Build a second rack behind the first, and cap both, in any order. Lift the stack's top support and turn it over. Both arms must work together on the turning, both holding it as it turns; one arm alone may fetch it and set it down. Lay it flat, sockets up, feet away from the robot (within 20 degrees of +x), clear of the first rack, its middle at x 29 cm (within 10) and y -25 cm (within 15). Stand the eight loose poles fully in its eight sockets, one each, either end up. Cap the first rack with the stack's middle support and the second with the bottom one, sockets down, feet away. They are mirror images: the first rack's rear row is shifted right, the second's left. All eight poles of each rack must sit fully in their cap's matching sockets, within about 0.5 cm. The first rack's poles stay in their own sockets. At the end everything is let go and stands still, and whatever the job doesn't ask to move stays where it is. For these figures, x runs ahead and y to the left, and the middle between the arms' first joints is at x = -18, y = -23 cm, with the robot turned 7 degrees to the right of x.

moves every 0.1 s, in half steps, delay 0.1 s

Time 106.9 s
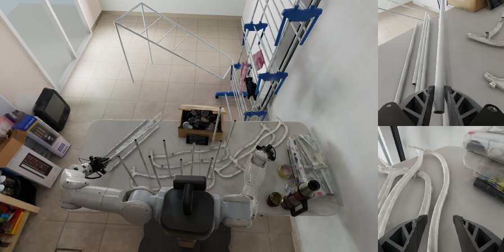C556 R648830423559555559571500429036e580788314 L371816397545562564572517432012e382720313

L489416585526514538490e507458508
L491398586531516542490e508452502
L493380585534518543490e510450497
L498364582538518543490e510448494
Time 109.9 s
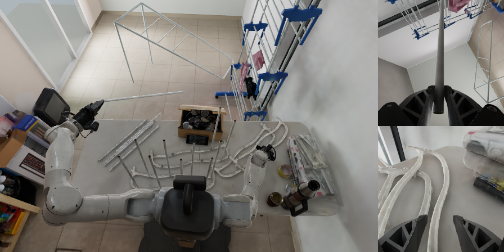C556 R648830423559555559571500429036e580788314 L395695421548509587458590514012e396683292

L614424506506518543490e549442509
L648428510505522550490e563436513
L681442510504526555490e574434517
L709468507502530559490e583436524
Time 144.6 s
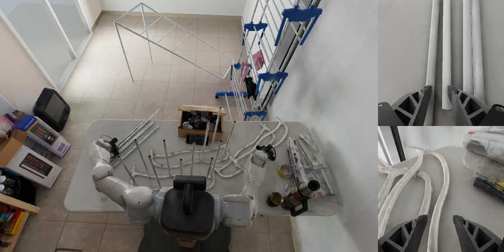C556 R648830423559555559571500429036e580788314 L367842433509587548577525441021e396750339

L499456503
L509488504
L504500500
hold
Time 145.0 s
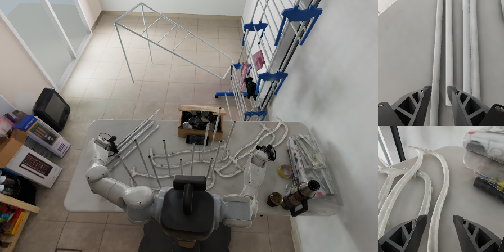C556 R648830423559555559571500429036e580788314 L367836433509587549576525441021e393746336

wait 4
L506504499499498503500e500504496
L515506498496496509500e496510484
L519498501496496514500e493514476
L515490505501496511500e493512479
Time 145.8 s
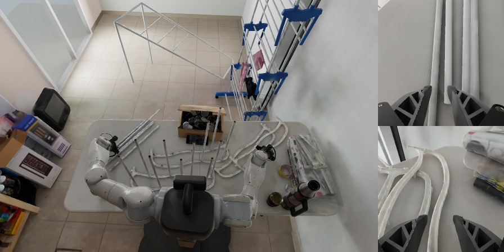C556 R648830423559555559571500429036e580788314 L368837432503588547577528442021e392747334

L506492503e497504490
L504498500
hold
hold
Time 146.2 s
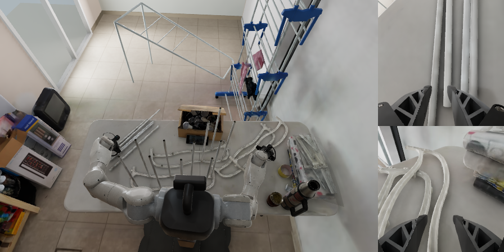C556 R648830423559555559571500429036e580788314 L369835433499588548576531444021e391748332

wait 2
L496512498498502501500
L495524496498504501500
L498518497
L497518495499502498500
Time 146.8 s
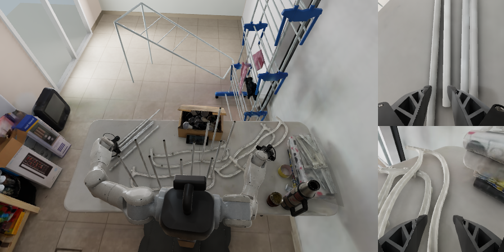C556 R648830423559555559571500429036e580788314 L369838432500588547575531442021e392749333

L495524496499504498500
L497520495
L498518497
L500520500
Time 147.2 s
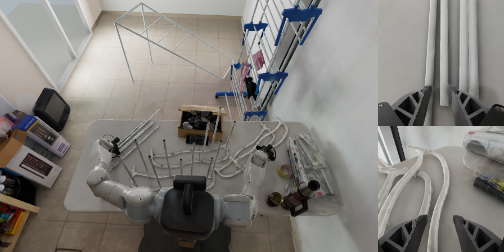C556 R648830423559555559571500429036e580788314 L368841432501588547575530441021e393751334

L502524499
L499522498
L499514498
L500506500
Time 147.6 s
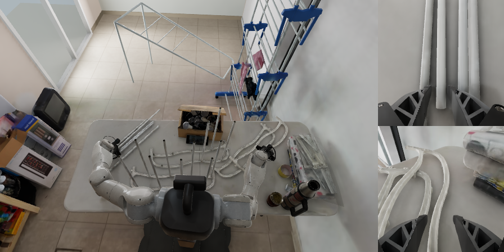C556 R648830423559555559571500429036e580788314 L368845431501588547575530441021e395753335

L500502500501500502479
L503502501501500502479
L504502500498502501489
L502502499497502499489
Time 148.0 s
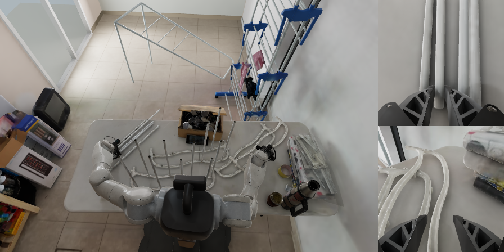C556 R648830423559555559571500429036e580788314 L368845431500588547575531441011e395753335

L503502501500500500489
L510498494
L521496484
L524498482497502495490
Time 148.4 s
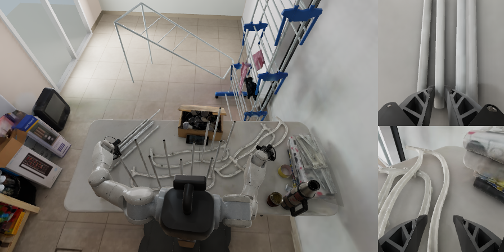C556 R648830423559555559571500429036e580788314 L369845430500588547575531441011e394752334

L526500485496502493490
L523498484494500494490
L523498484493500492490
L523500484495500491490
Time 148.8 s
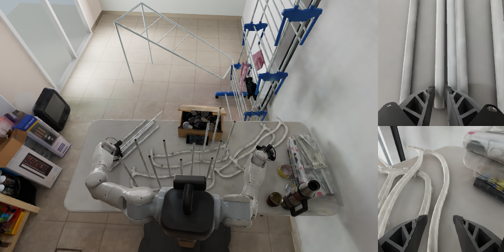C556 R648830423559555559571500429036e580788314 L374845427504590544576526440011e392751331

L522500483495500491490
L524500482493502492490
L524500482493502492490
L522500483493500492490
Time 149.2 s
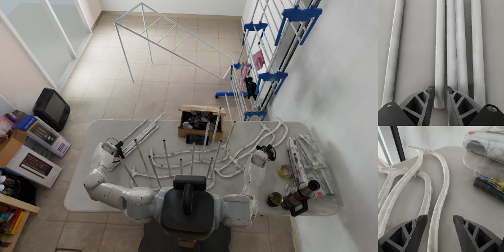C556 R648830423559555559571500429036e580788314 L378845423510591540577519439011e391750329

L522500483493500492490
L524500482493500492490
L522502483496500493490
L515502489
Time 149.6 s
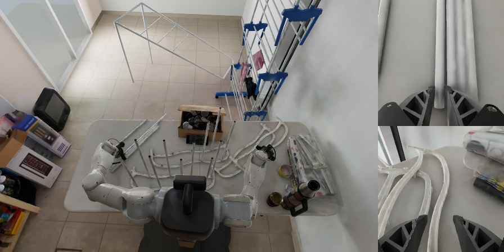C556 R648830423559555559571500429036e580788314 L383845420514592536578512439011e390749328

L515502489495502496490
L517502486494500494490
L517502486494500494490
L514502488495502496490
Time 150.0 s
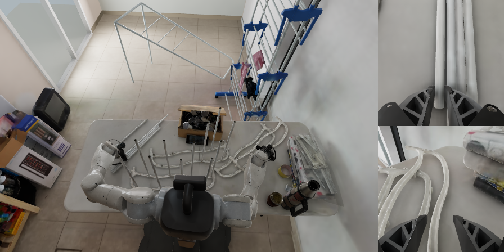C556 R648830423559555559571500429036e580788314 L386845418517592534578508438011e389748327

L515502489495500496490
L515502489
L512502489498502497490
L508502491
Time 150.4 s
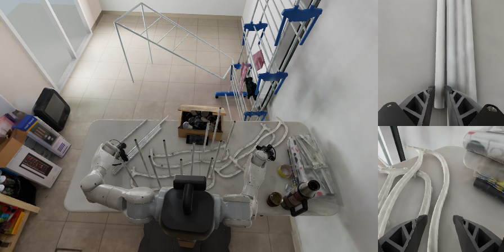C556 R648830423559555559571500429036e580788314 L388845416519593532578505438011e389748327

L507502492496500498490
L509502492
L511502491498500497490
L509502492498502497490
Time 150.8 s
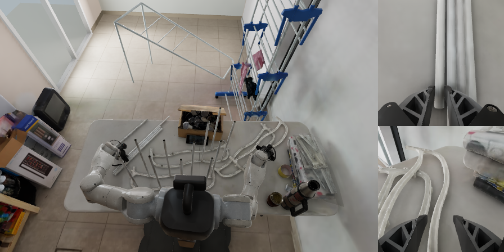C556 R648830423559555559571500429036e580788314 L389845415521593531579503438012e389748326

L508502491496502498490
L509502492496500498490
L506502494496500498514
L502502496499500498511
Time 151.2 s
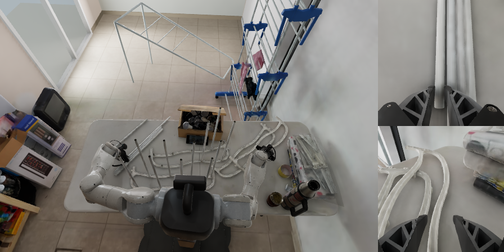C556 R648830423559555559571500429036e580788314 L391845413523593529578500438013e388748326

L502502499500500500508
hold
hold
hold
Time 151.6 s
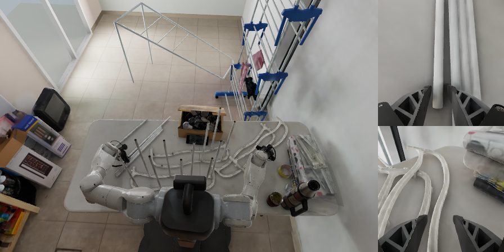C556 R648830423559555559571500429036e580788314 L391846413523593529578500438021e388748325

L501496502513500490500
L502492503526500481500
L494496497527500478500
L496496498527500478500
L493496495528498480500
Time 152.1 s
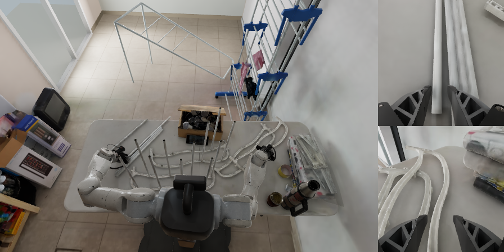C556 R648830423559555559571500429036e580788314 L393844414536582544578499437021e387748322

L492496498529498479500
L492496498527498478500
L496498498527498478500
L495500499516498488500
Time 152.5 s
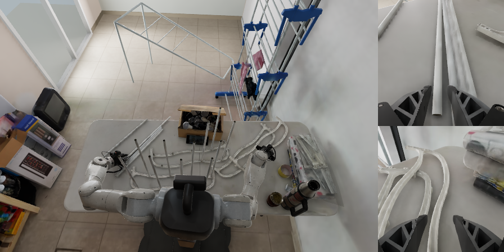C556 R648830423559555559571500429036e580788314 L392842414549563560578500437021e387751319

L494506497
hold
hold
hold
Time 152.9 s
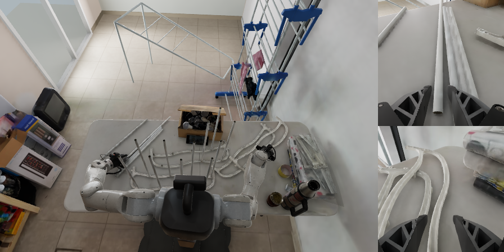C556 R648830423559555559571500429036e580788314 L392842414550559563578500438021e388753319

L498500504
L497500506500502500500
L498506508
L498514504
L498518501
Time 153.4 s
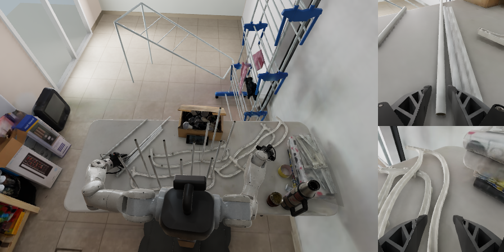C556 R648830423559555559571500429036e580788314 L391844415551559563578500437021e390755320

L497518499
L498512501
L500504500
L500502500498500501478
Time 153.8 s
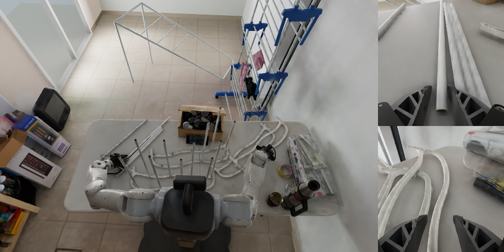C556 R648830423559555559571500429036e580788314 L391846415551559563578500437021e391757322

L499502498498500501478
L499500498500500500489
L499500498500502500489
L499502498500500500489
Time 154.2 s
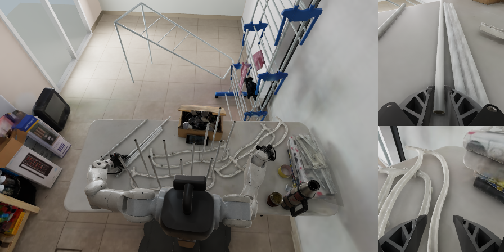C556 R648830423559555559571500429036e580788314 L391846415551559563578500437012e391757322

L500486500
L502470499
L498434501
L504406502
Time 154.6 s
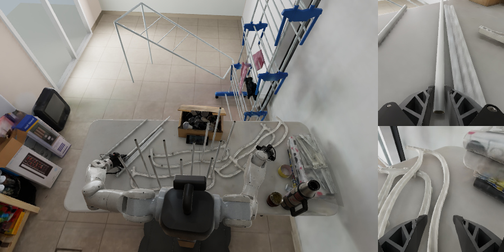C556 R648830423559555559571500429036e580788314 L391842415550559563578500438012e389753319

L505394504
L511398503
L508440502
L507480500
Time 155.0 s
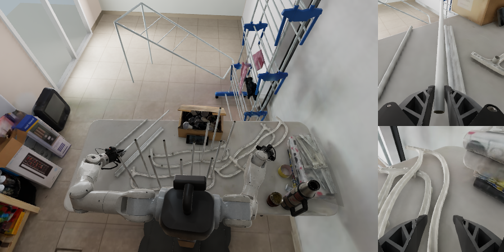C556 R648830423559555559571500429036e580788314 L390823415550559563578500438012e383739314

L507498500
hold
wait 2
L490484503504502502490e499494498
L467446507511502507490e494472490
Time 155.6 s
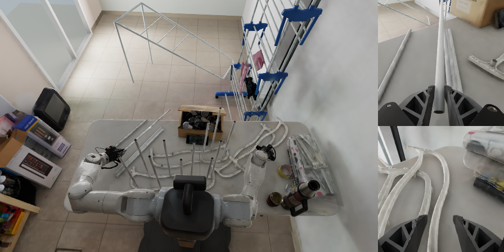C556 R648830423559555559571500429036e580788314 L391821415551559563578500437012e382736313

L442392515521504516490e490444478
L435342519529510523490e490418471
L445304520536516530490e497398470
L471278521537524536490e508378474
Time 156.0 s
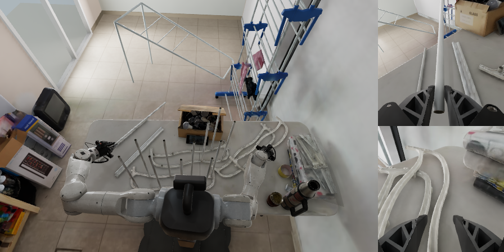C556 R648830423559555559571500429036e580788314 L379796417547554570573521435012e381724309

L514276520534532540490e521372484
L553288516531538542490e533376490
L588312512526544541490e545384498
L611350508519546537490e551398508
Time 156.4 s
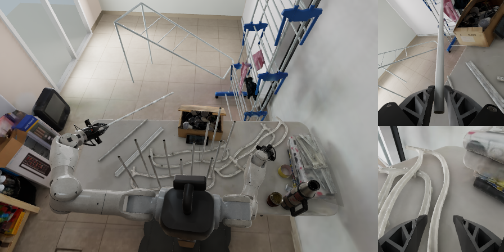C556 R648830423559555559571500429036e580788314 L384749421548550572544557430012e386698305

L613392504513540534490e550416511
L597430500508532526490e543438510
L561466497503522514490e526466508
L524492498500508504490e509488504
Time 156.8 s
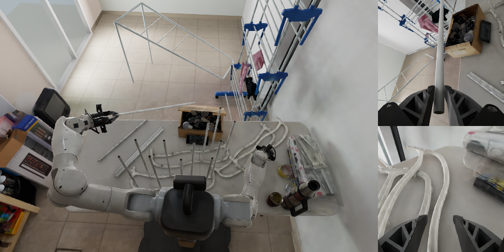C556 R648830423559555559571500429036e580788314 L404728422555555563511569429012e395682307

L504500500
hold
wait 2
L504490502501502506490e505494501
L518470511506506519490e520478502
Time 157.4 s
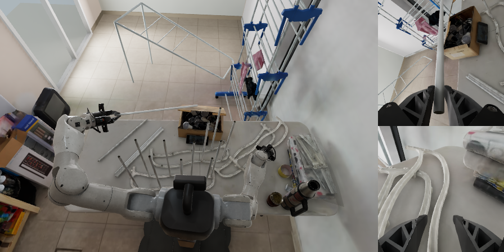C556 R648830423559555559571500429036e580788314 L406727422555556562509570429012e397680307

L542442522514514536490e538458506
L572420530518524552490e557444511
L607410533522532563490e575436515
L644412535525540571490e592432516
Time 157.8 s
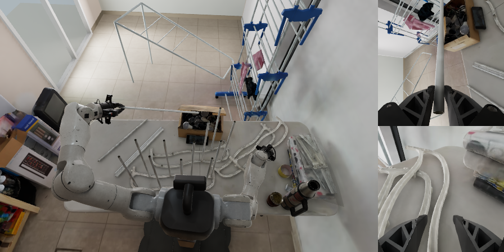C556 R648830423559555559571500429036e580788314 L417714427544565562477575438012e406671309

L681428530525548576490e607436522
L710454521523556577490e618446525
L730488504519560577490e625458525
L736522489514562573490e625470525
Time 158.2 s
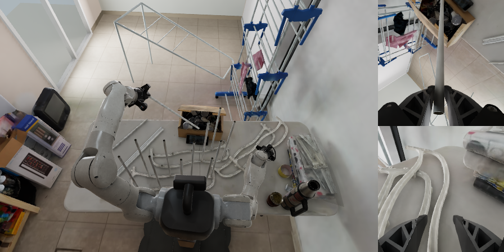C556 R648830423559555559571500429036e580788314 L456700432527573562421554470012e429659313

L726552472510564566490e619484522
L700574459507560556490e605496518
L662578453503550546490e587502515
L617570459499538535490e566506511
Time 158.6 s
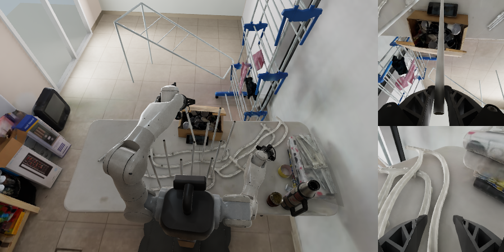C556 R648830423559555559571500429036e580788314 L500710426518579559402512514012e452656317

L567544473498522520490e539506508
L524518489500508507490e514502504
hold
hold
